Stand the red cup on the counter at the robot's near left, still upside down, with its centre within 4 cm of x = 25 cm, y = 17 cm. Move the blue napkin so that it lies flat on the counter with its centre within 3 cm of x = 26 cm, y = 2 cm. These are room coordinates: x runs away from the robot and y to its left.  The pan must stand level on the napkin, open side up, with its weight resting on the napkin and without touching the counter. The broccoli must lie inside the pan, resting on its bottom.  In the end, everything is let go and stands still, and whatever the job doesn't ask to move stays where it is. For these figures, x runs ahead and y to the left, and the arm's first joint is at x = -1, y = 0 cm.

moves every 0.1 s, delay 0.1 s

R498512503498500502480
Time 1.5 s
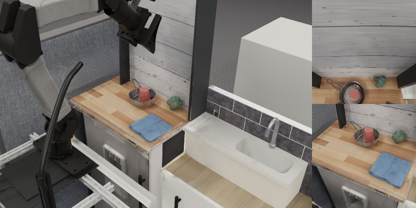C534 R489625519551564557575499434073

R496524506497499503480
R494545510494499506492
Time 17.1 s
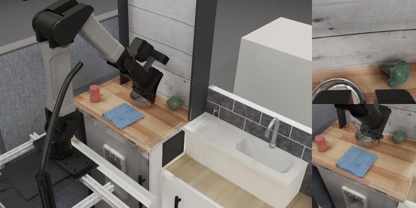C534 R496678524551571549568501427004

R505489506503500498500
R511476512505500495500
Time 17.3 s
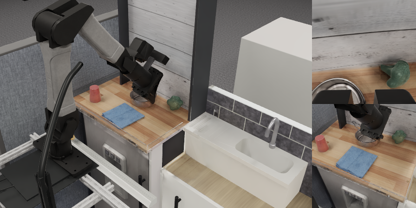C534 R496678524551571549568501427004

R510466509508500498496
R509456505511501500496
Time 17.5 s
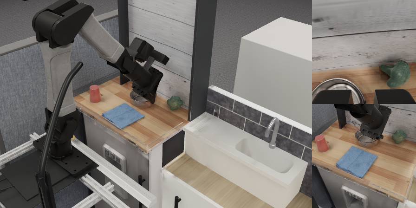C534 R496678524551571548568501427004

R496450493513500503496
R486448482515500505496
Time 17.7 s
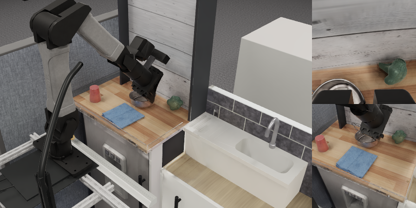C534 R495674521549572549567505426003

R473461470513499504497
R462479458510498502497
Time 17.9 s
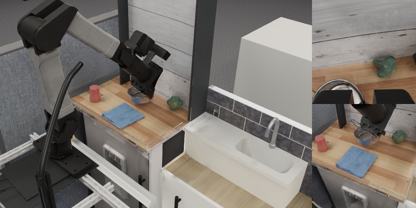C534 R492666516549570553565511425003

R459495457505497502497
R464498462503496501497
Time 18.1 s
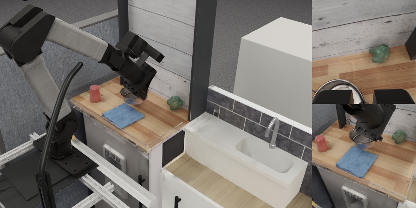C534 R483667505547571553564514424003

R477505477502495501497
R485514487501495501497
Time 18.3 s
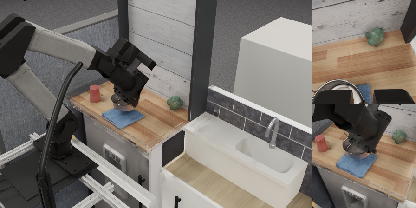C534 R480667501546571553564515425003

R492518497501495502497
R498514502502496500497
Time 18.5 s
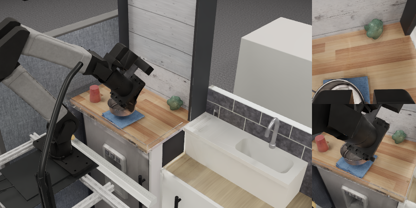C534 R478672499544572553565515425003

R502506505503497499497
R502504504502498499497
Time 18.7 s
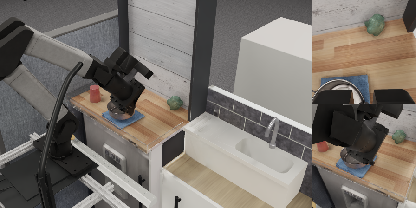C534 R479674500544572554566516426003

R501500503
R501498503
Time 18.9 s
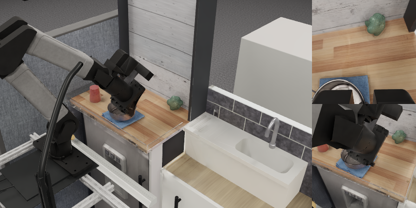C534 R479674500544571554566516426003

R500497503
R500497502
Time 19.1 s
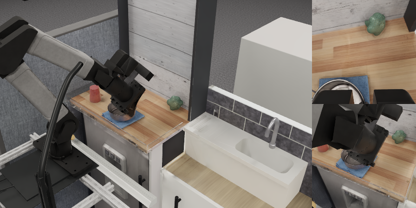C534 R479675500544572554566516426003

R501497502
R500497503
R500497502
R500497502
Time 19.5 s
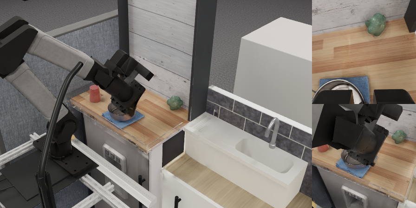C534 R479674500544571555566516427003

R500497501
R501498501
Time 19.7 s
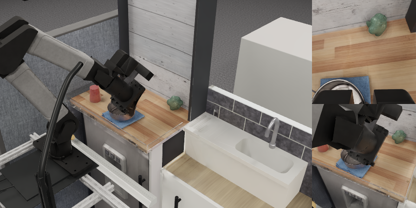C534 R479674500543571555567516427003

R501498500
R501498500
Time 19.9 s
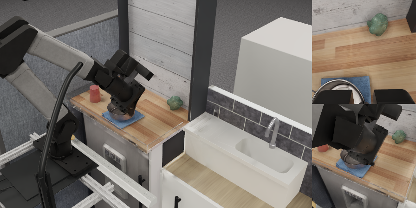C534 R479674500543571556567516427003

R501498500
R501498500
hold
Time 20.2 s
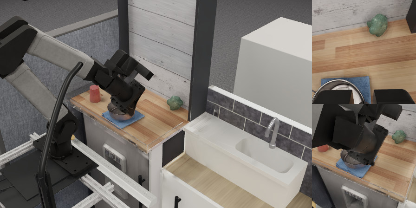C534 R479674501543571556567516427003

hold
hold
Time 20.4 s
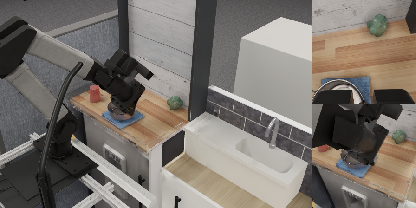C534 R479674500544571556567516427003

R501503500
R501506501
R500507500
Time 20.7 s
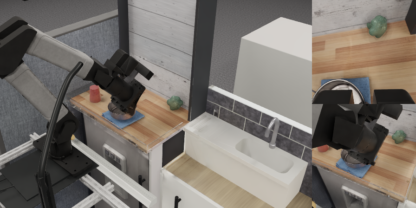C534 R480673501545569557567516427003

R498510499
R497510499498500503517
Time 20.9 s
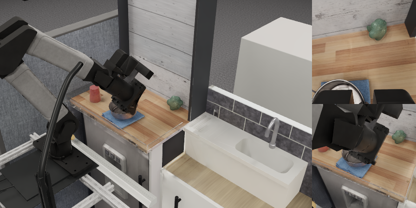C534 R480674501545569557567516428004

R498508499499500503517
R504495503501500499515
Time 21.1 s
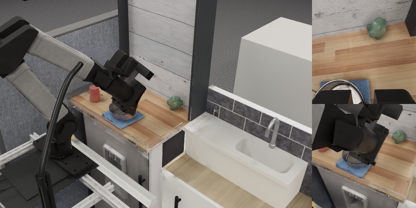C534 R480674501545569557567516428023

R511483508503500496500
R512470508503500495504
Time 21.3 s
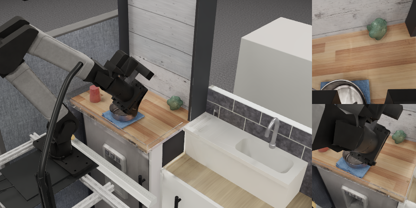C534 R480674501545569557567516428021

R513457509503500495505
R520449512503500494540
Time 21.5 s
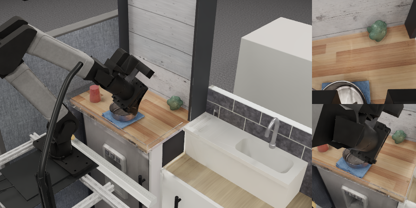C534 R481669502546568558567516428024

R525448515502500494539
R542464524502501491525
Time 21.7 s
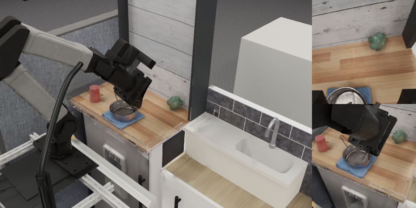C534 R484661504548565559568515428060

R556482531501501488500
R563496533500502486500
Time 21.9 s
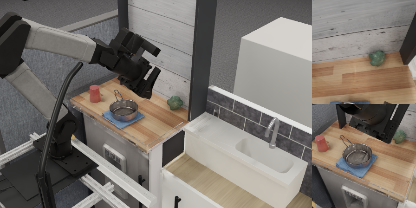C534 R493656510552559562569513429065

R564498532500503485500
R554503525499503487500
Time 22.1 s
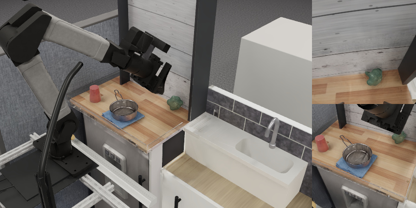C534 R503656516557553562569509429064

R543510520498503490500
R523525509496502496500
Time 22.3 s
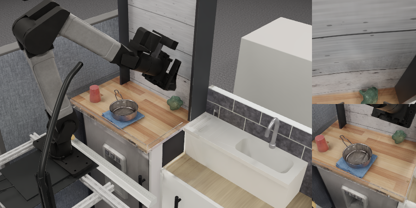C534 R512658519562548562569504428064

R511533503495502500500
R504527501496501501500
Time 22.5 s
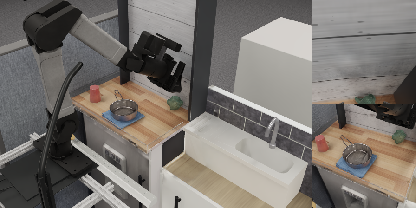C534 R514660520563547562569503427064

R501524500497501501500
R498520499497501502500
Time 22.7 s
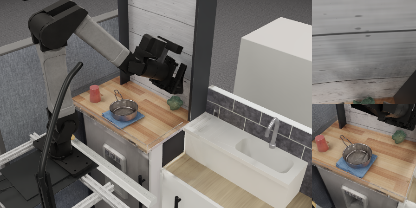C534 R515662521564546562569503427064

R498517498496501502500
R497516498496501503500
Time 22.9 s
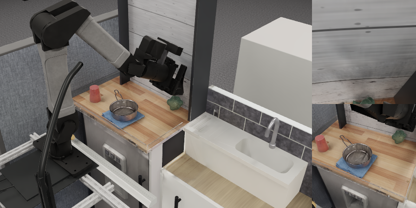C534 R515662521564546562569502427064

R497515498496501503500
R497515498496501503500
R497515499496501503500
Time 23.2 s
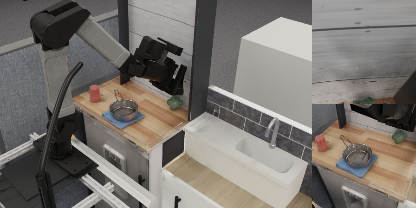C534 R515664521564547561568502427064

R497513499497501502500
R498508499
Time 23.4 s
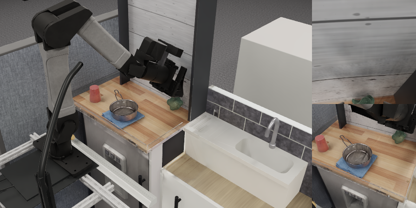C534 R514665521563549560568502427064

R499504499
hold
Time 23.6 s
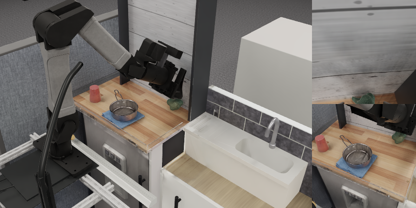C534 R514666520563549560568501427064

hold
hold
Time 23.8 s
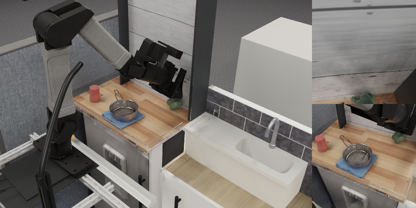C534 R514666520563550559568501427064

R500512501
R500524501499499501500
R500530501
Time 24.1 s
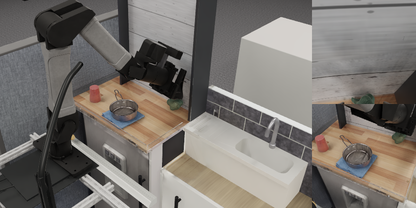C534 R515669521564549560568501427064

R500527501
R503517503
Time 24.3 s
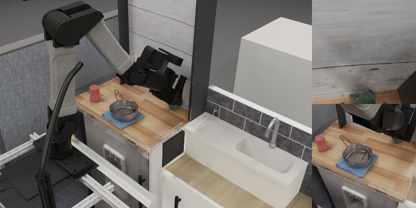C534 R514675520562551559568501427064

R504511504
R503507503502500499493
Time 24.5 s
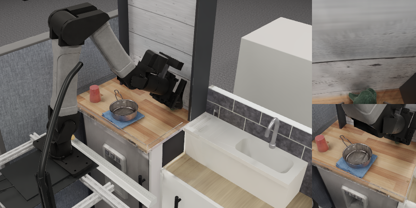C534 R515677521562551559568501427064

R503504503502500499493
R501502503502500499461
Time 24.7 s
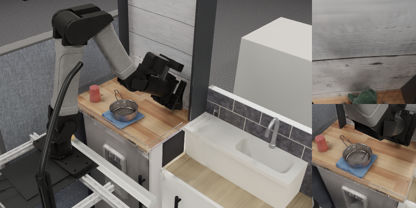C534 R516679521563550559568501427049

R501500502501500500465
R500499501501500500477
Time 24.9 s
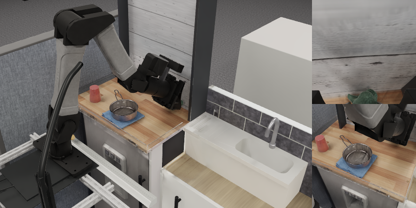C534 R516679521563550559568501427039

R501499501501500500482
R500477501503500497482
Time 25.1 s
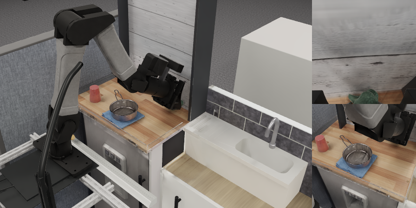C534 R516679521563550559568501427039

R500456501504500495482
R491434497505500495490
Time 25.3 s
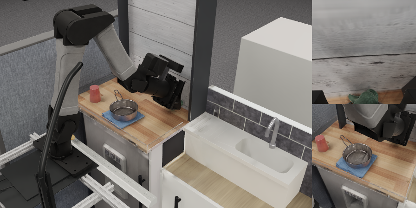C534 R513676520562552559568501427039

R486417496506499493490
R466432492504499495490
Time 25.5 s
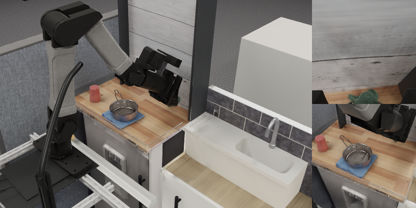C534 R510668518562552559569501427039

R449453489502499498490
R436476485500499501490
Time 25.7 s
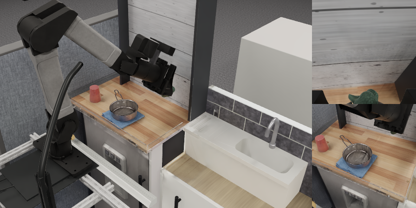C534 R499659516560553561571500430039

R431491480499501504490
R437494479499503504490
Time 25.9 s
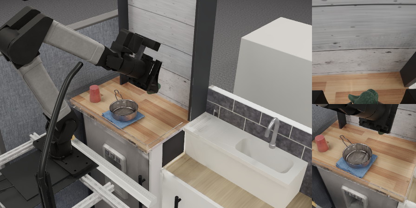C534 R485660512556558560573500432039

R444491480500505504490
R460496483500507503490
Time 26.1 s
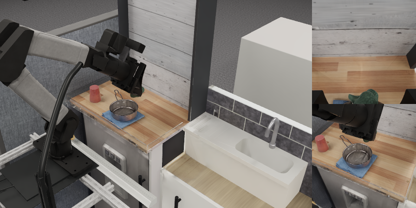C534 R475660509553561558574500433039

R472502485500508503490
R487512489499509503490
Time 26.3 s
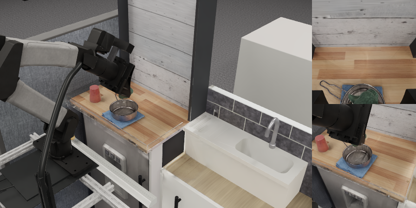C534 R470661507553564556573500431039

R496518493499508502490
R502514498501506501490
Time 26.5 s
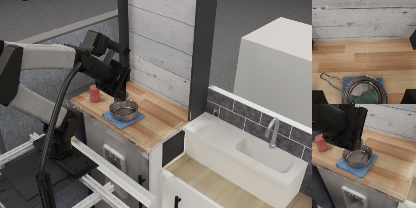C534 R469664506554565553570499429039

R503508501502504500490
R502501502503503500490
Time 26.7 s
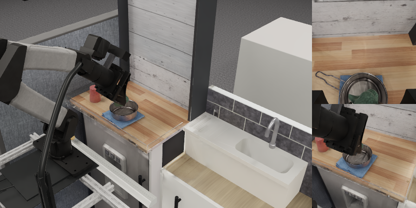C534 R470666506555565552570499428039

R502498501503502500490
R501498501503502500490
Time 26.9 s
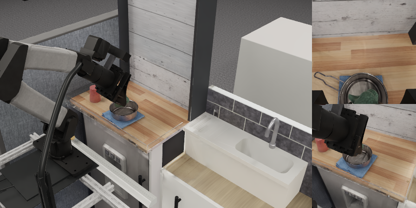C534 R470666506555565552569499428039

R501498501503502500490
R501497501503502500490
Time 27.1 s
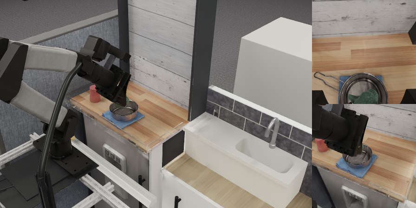C534 R470666506555565552569500428039

R501497501
R501497501
